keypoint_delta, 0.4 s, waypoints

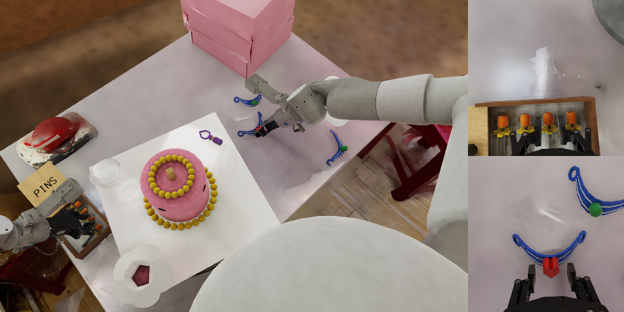R 90 856 490, -33 90 29, 66 1 75, 43. L -404 857 199, 33 88 36, 73 0 -68, 22. Camera 897, 0 91 42, 100 0 0

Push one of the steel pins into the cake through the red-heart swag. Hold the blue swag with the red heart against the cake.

R496513503498500495503501502 L504511505502500498496500504
